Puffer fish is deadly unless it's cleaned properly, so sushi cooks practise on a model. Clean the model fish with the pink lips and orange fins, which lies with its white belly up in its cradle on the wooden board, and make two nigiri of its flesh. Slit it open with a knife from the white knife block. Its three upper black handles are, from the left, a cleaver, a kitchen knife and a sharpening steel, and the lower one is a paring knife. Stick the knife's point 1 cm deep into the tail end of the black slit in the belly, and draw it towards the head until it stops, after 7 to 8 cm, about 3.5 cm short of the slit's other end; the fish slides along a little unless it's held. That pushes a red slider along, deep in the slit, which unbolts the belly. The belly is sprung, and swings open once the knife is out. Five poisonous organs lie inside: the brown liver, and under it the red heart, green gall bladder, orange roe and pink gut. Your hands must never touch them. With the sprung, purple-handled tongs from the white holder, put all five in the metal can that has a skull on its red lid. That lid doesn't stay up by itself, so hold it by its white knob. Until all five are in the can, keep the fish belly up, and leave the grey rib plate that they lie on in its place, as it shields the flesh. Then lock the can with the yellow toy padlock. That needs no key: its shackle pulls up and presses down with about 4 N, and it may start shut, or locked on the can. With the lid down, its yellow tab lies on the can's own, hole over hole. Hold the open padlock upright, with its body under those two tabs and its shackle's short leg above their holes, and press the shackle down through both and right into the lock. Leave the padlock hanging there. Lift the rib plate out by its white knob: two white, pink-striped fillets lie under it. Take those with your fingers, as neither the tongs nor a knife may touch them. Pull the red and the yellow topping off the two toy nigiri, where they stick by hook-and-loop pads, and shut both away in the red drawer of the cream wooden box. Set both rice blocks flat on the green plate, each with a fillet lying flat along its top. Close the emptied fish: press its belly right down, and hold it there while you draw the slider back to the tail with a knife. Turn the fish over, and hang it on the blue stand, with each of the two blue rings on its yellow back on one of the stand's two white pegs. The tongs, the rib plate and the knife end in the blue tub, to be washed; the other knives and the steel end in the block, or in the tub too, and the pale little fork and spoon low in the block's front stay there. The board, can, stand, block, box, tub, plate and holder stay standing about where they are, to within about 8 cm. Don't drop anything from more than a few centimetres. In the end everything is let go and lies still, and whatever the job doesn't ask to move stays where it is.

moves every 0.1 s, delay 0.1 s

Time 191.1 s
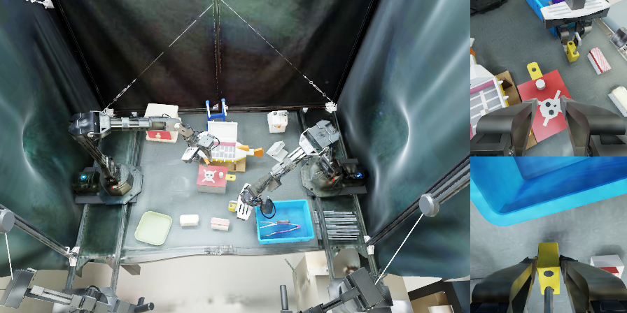C558 R506829389477597509525497597022 L477791425553579470549500587026

R495504494 L499502501
R496500494 L499501501
R497500495 L499502501
R497501495 L499502501
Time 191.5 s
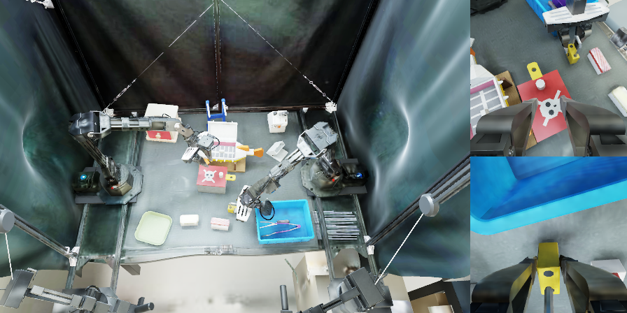C558 R505831389477597509525497597022 L477791425553579470549500587026

R497502495 L499502501
R498502496 L499502500
R498502496 L499502501
R499502497 L499502501
